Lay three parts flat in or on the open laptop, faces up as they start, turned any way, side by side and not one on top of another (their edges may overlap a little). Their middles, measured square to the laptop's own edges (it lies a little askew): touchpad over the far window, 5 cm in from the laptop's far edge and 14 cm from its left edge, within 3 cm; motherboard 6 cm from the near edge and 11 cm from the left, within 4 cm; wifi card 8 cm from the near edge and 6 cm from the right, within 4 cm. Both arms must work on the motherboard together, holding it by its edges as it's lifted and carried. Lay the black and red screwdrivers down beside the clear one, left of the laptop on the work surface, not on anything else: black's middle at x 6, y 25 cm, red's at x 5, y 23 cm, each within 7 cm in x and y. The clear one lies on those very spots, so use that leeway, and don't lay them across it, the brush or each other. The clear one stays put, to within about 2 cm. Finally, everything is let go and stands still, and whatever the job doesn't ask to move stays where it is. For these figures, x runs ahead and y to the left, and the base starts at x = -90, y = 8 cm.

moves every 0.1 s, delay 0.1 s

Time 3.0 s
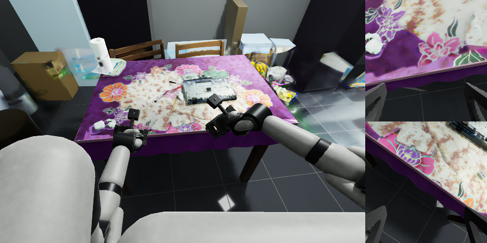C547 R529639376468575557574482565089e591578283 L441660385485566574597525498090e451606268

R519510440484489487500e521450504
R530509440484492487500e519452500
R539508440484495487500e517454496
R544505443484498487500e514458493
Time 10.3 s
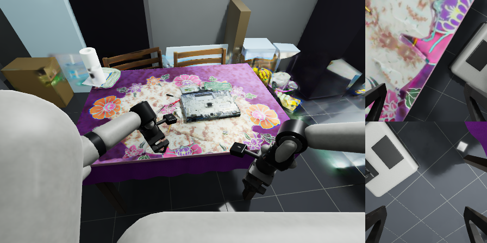C545 R560640325492599506558500581089e610535284 L475650367518598513558500418090e438570289

B519497500
B519498500
B519498499
B519498500
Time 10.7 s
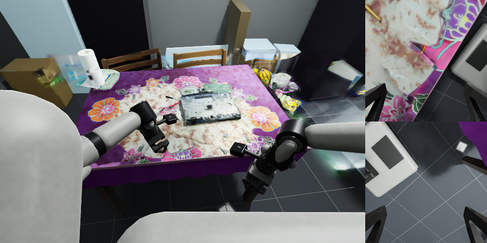C546 R560645323492599506559500581089e609540281 L476655367518598512557500418090e437575289

B519498500
B519498500
B519498500
B519497500
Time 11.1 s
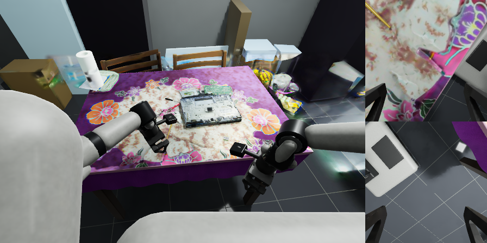C546 R560645322492599506559500581089e609540281 L476655366518598512557500418090e437575288

B519497500
B519497500
B519498500
B519498500
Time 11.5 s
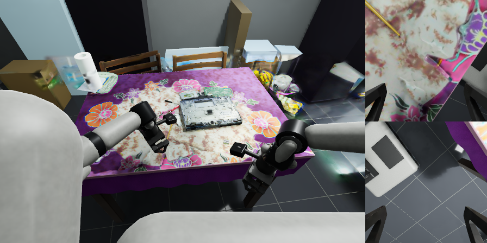C546 R560643324492599506559500581089e609538282 L476653367518598513557500418090e438573289

B519498500
B519498500
B519497500
B519497500
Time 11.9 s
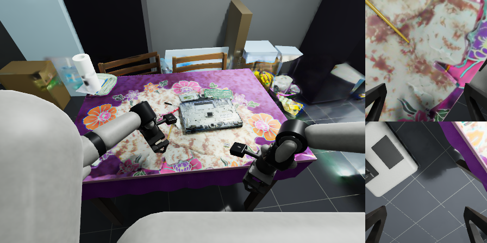C546 R559643322492599506559500581089e609538281 L475653366518598513557500418090e437573288

B519497500
B519498500
B519498500
B519498500
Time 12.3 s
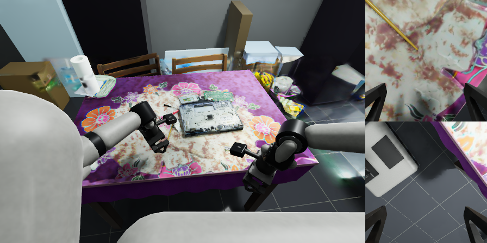C546 R556644322492599506560500580089e605539280 L472654366518598512556500417090e433574289

B519498500
B519497500
B519497500
B519497500
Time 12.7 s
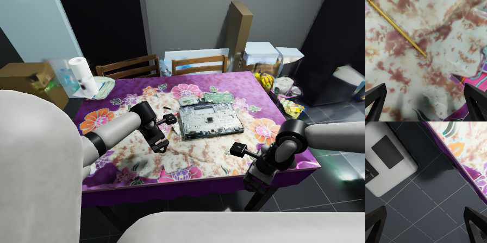C546 R557646320492599506559500581089e606541278 L473656364518598512557500418090e435576286

B519498500
B519498500
B519498500
B519498500
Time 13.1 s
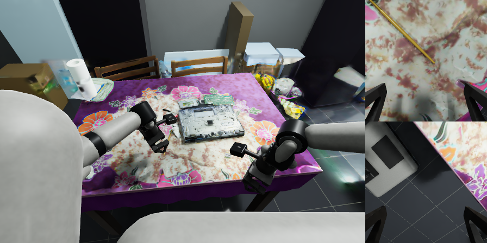C546 R560649323492599506559500581089e609544282 L476659366518598513557500418090e438579288

B519498500
B519498500
B519497500
B519497500
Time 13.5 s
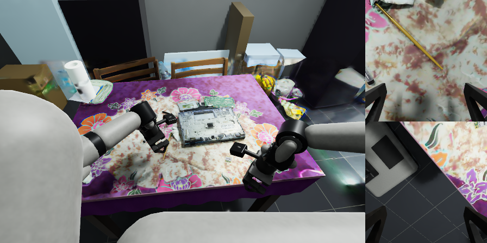C546 R561643322492599506559500581089e610538281 L477653366518598512557500418090e438573288

B519497500
B519498500
B519498500
B519498500
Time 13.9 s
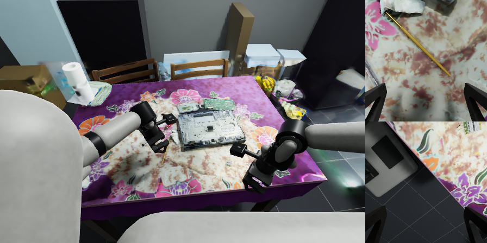C546 R558647324492599506559500581089e607542283 L474657368518598513557500418090e435577290

B519498500
B519497500
B519497500
B519497500
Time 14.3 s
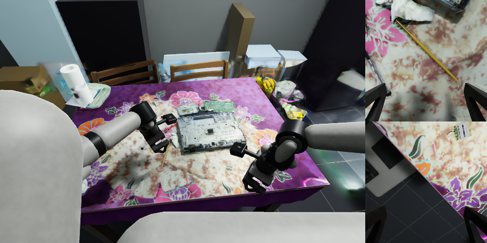C546 R558645321492599506559500581089e607540279 L474655365518598512557500418090e435575287

B519498500
B519498500
B519498500
B519498500
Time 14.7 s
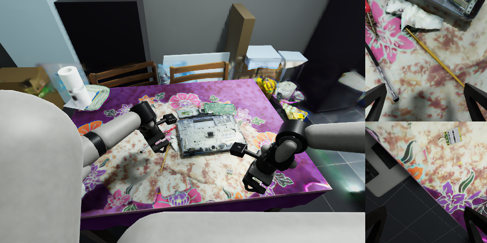C546 R558642324492599506559500581089e607537283 L473652367518598513557500418090e435572289

B519498500
B519497500
B519497500
B519497500
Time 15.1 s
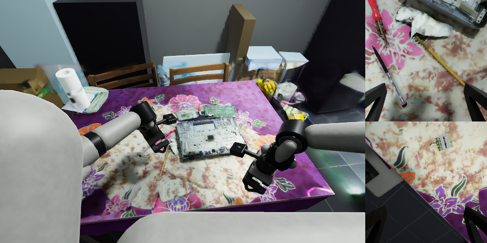C546 R554649321492599506559500581089e603544279 L470659365518598512557500418090e432579287

B519498500
B519498500
B519498500
B519498500
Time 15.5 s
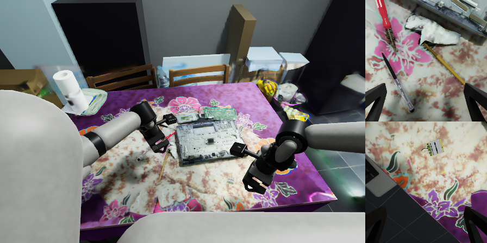C546 R559646320492599506560500580089e607540278 L475656364518598512556500417090e436576287

B519497500
B519497500
B519497499
B519498500
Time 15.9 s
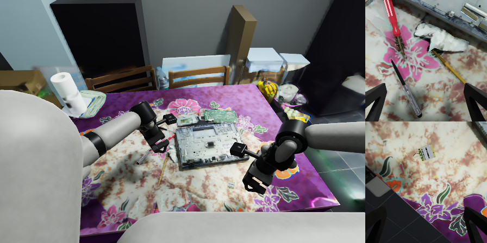C546 R563645319492599506560500580089e612539277 L479655363518598512556500417090e440575285

B519498500
B519498500
B519498500
B519498500
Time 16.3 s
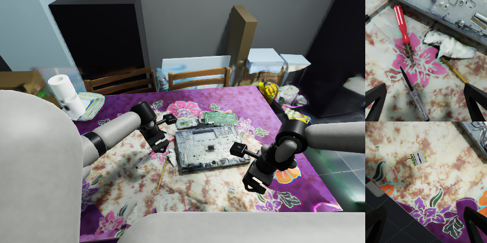C546 R560645319492599506559500581089e609540277 L476655362518598513557500418090e437575284

B519498500
B519497500
B519497500
B519497500
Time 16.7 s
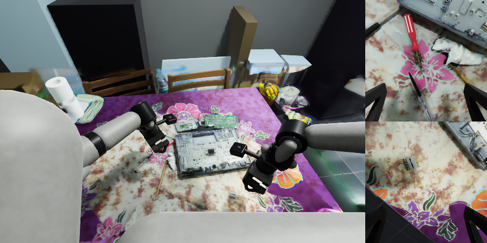C545 R559642325492599506560500580089e608537283 L475652369518598512556500417090e436572291

B519498500
B519498500
B519498500
B519498500
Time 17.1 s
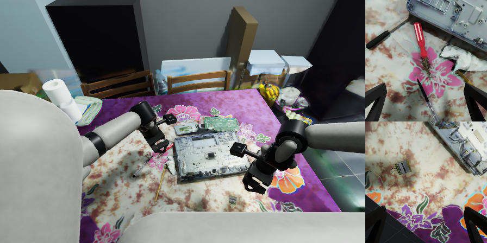C546 R553646322492599506559500581089e602541281 L469656366518598513557500418090e431576288

B519497500
B519497500
B519497500
B519498500
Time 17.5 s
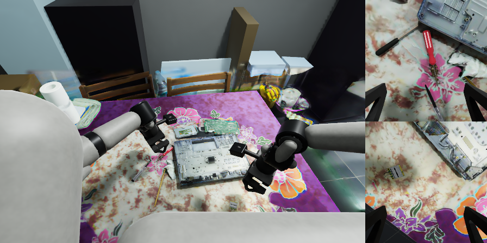C546 R557644322492599506559500581089e606539281 L472655365518598513557500418090e434574287

B519498500
B519498500
B519498500
B519498500
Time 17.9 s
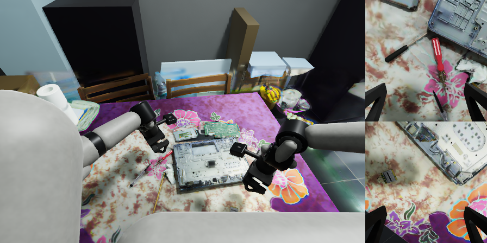C546 R560648319492599506560500580089e609543277 L477658363518598512556500417090e438578285

B519498500
B519497500
B519497500
B519497500
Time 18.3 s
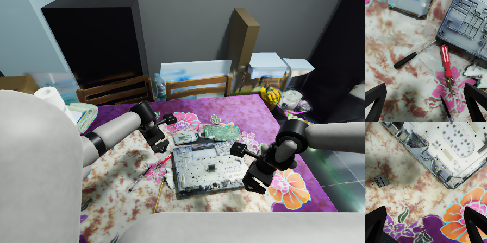C546 R559644322492599506559500581089e608539281 L474654365518598513557500418090e436574287

B519498500
B519498500
B514498500
B509498500
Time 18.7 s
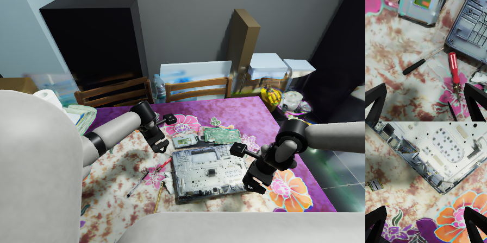C546 R556648318492599506560500580089e604543276 L472659362518598512556500417090e433578285

hold
hold
hold
hold
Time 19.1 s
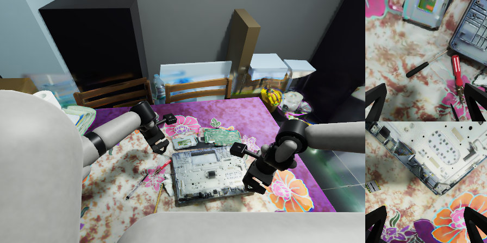C546 R561645321492599506559500581089e609540280 L477655365518598512557500417090e438575287

L500502500499507502500
L499505501499515503500
L498506502500518504500
L496505503500518504500
L497505502499518504460
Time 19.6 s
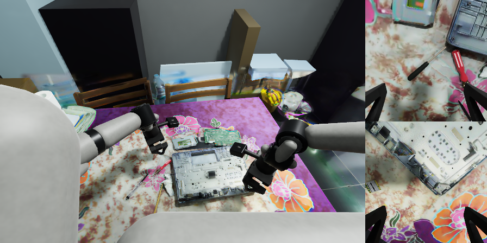C546 R561645321492599506559500581089e609540280 L476658365516598508539501408090e438572289

L498505503500518504460
L500505503500518504468
L500506502499518504489
L502506502499519503500
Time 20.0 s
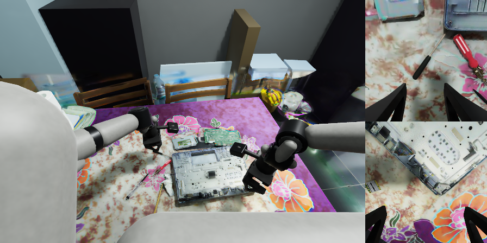C546 R561645321492599506559500581089e609540280 L474660365511599504515503401042e439569291

L504505503500519503500
L503505502500518504500
L504506501499518504500
L504506501499519503500
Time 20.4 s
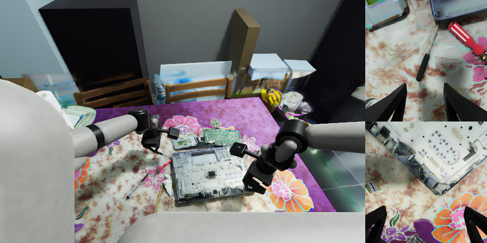C546 R561645321492599506559500581089e609540280 L473663366506600502490502401042e441567293

L503506502499519503500
L503508501499513502500
L504509500500507501500
L506509500500504500500
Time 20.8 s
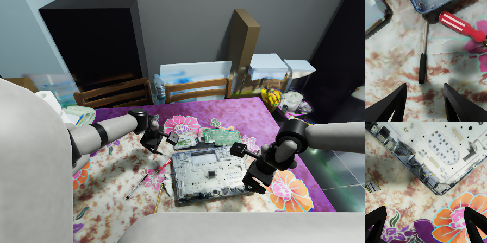C546 R561645321492599506559500581089e609540280 L472666367502600500469500405042e444567295

L505509500500503500500
L505508500500503500500
L506509500500504500500
L506509500500503499500
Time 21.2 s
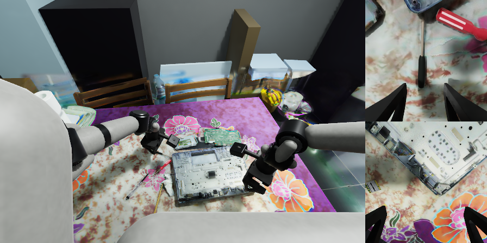C546 R561645321492599506559500581089e609540280 L472668367500600499465499406042e446568296

L506505500
L506502500
L505501501
L505501501
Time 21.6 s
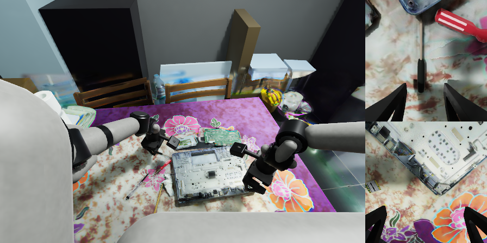C546 R561645321492599506559500581089e609540280 L472670367500600499464499407042e447569296

L505501501
L504501500
L502501500
hold
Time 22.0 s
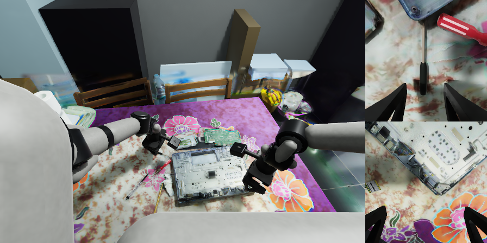C546 R561645321492599506559500581089e609540280 L473670367501600499463499407042e447569296

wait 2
L502502500500503500500
L504503500500505500500
L503505500
L502506500
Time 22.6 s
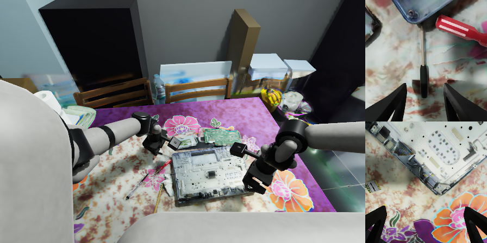C546 R561645321492599506559500581089e609540280 L474671367501600499460500408042e448570296

L500507499
L501506499
L501505500
L501504500
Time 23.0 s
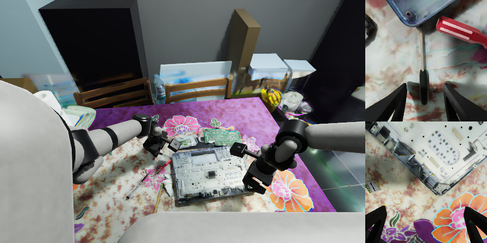C546 R561645321492599506559500581089e609540280 L474673367501600499459499409042e450571297

L501502500500500500460
L500501499500500500460
L500500500500500500473
L500500500500500500494
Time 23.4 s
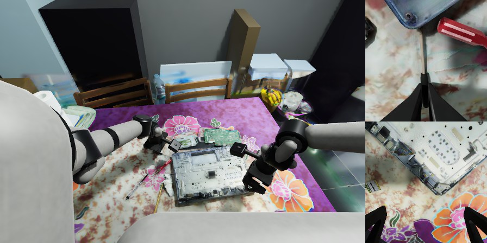C546 R561645321492599506559500581089e609540280 L474674367501600499459500409007e450571297

L500500500500500500495
L500500500500500500495
L500500500500500500495
L500494500
L500488500
L499475500
L495465500
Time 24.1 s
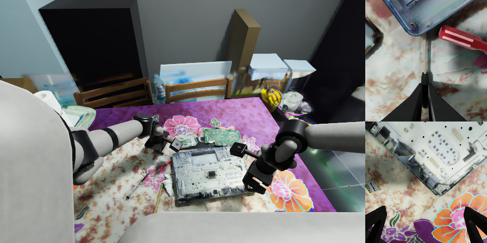C546 R561645321492599506559500581089e609540280 L476672366502600500459501409007e449570296

L496472504
L495484507
L495495503
L497499499
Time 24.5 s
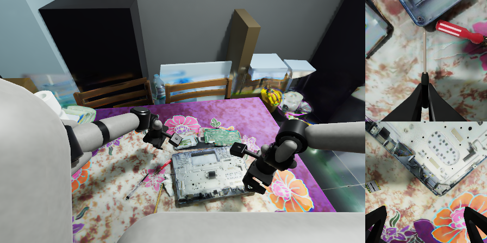C546 R561645321492599506559500581089e609540280 L475664367502600500458501409007e444566296

L497499499
L497500499
L497500499
L498500499
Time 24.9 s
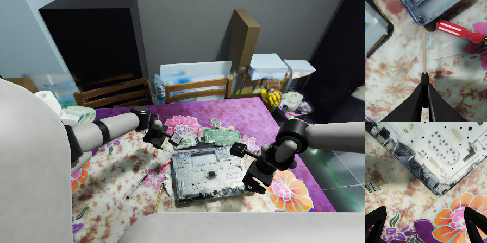C546 R561645321492599506559500581089e609540280 L475664367502600500458501409007e444566296

hold
hold
hold
hold
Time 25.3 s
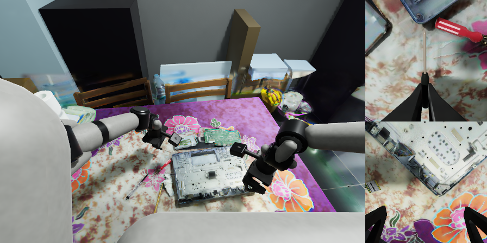C546 R561645321492599506559500581089e609540280 L475664367501600500459500409007e444566295

hold
L495501493500492500495
L490502487500484500495
L487503483500482501495
L487506480500482501495
L490504482501483500495
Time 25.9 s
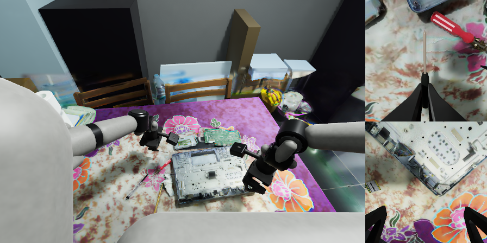C546 R561645321492599506559500581089e609540280 L471664363500600499480499402007e440566293

L489503483501483499495
L488503483501482500495
L487504483500481500495
L489504484500482500495
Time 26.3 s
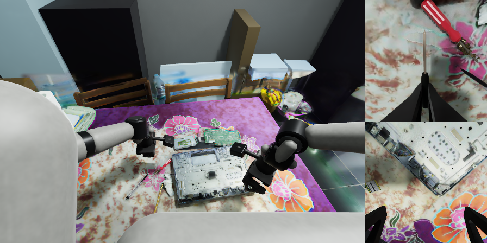C546 R561645321492599506559500581089e609540280 L466665355500600499506499400007e435566288

L489503485501482500495
L488502485501482500495
L488503484501482500495
L488503484501482500495
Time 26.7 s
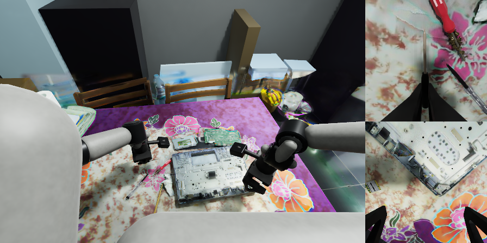C546 R561645321492599506559500581089e609540280 L462665349501600499532499405007e431568284

L489504483501482500495
L489504483500482501495
L488504482500482501495
L489504483501482500495
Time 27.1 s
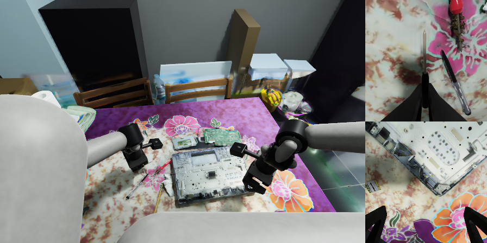C546 R561645321492599506559500581089e609540280 L457666343501600500556499417007e429572279

L488504482501482500495
L488506480499482501495
L489506480499482500495
L492509483500484500495
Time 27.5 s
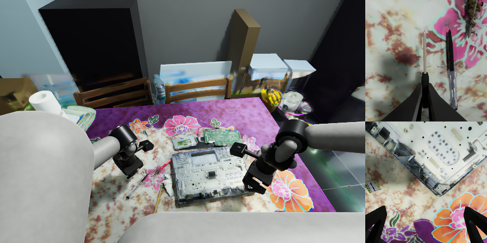C546 R561645321492599506559500581089e609540280 L452667336500600500576500435007e427579271

L495513485500487500495
L500516489500493500495
L505516497
L504511502e503499505
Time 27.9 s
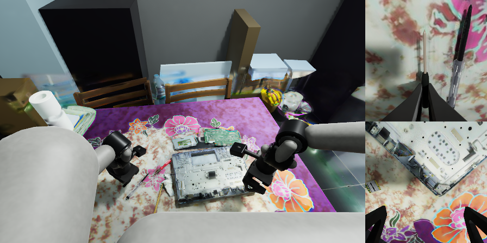C546 R561645321492599506559500581089e609540280 L449671331500600499585499447007e428585265

L501508504e501496506
L502502505501501500516
L498500506502501501516
L501499504501501500513
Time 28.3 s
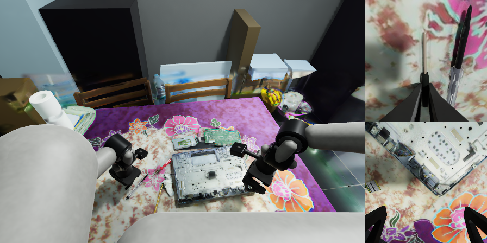C546 R561645321492599506559500581089e609540280 L450674330501600499585499448014e429585266

L502500504
L501500504
L501500504
L501500503
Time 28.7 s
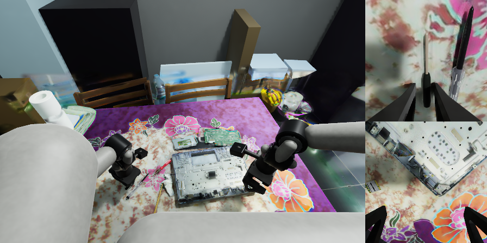C546 R561645321492599506559500581089e609540280 L450674331500600499585499447021e429585267

L501490502
L499479502
L499471500
L495468500
